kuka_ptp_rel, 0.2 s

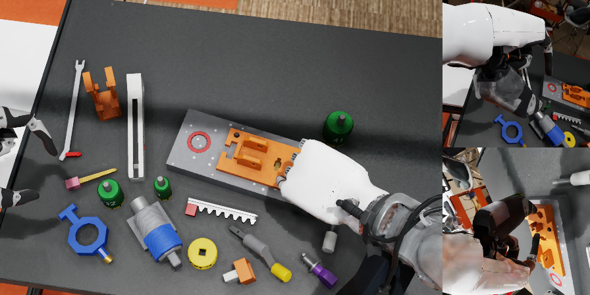R joints -70 -61 96 12 -48 -7 -16, 356 -118 70, 38 -8 -92, 30 95 4, 37, tips 11 79 184, 0 131 183, -11 82 116, -28 85 117, -46 87 119. L joints -11 50 28 8 -9 -20 -68, 279 189 216, -2 -76 -65, -95 22 -23, 41, tips 6 -72 186, -4 -132 182, -16 -84 118, -33 -83 117, -51 -87 118. Camera 93 -33 765, 40 6 -91, 14 -99 0

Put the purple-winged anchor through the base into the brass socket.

R: PTP_REL {A1 1.32, A2 -1.35, A3 -0.88, A4 -1.55, A5 2.05, A6 1.58, A7 -0.16}
R: GRIP(45.9)
L: GRIP(38.9)
